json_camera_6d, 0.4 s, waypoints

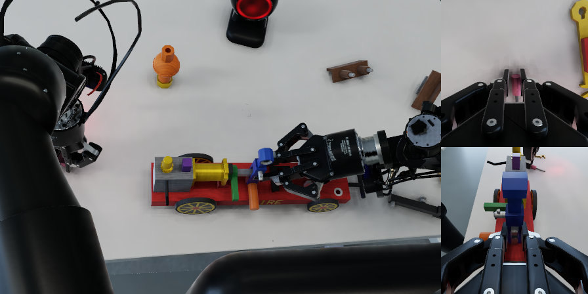R 74 40 870, -93 21 29, -8 -91 40, 21. L -275 28 903, -20 51 84, -92 -38 2, 18. Camera 883, 16 -42 -89
{"right": {"position": [0.074, 0.040, 0.870], "rotation": [-0.351, -0.345, -0.870, -0.083, -0.914, 0.396], "gripper": 0.021}, "left": {"position": [-0.275, 0.028, 0.903], "rotation": [-0.328, 0.770, -0.547, -0.924, -0.382, 0.016], "gripper": 0.018}}

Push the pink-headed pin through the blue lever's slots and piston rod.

{"right": {"position": [0.074, 0.041, 0.870], "rotation": [-0.348, -0.345, -0.872, -0.077, -0.916, 0.394], "gripper": 0.000}, "left": {"position": [-0.275, 0.027, 0.899], "rotation": [-0.331, 0.771, -0.544, -0.923, -0.385, 0.016], "gripper": 0.000}}
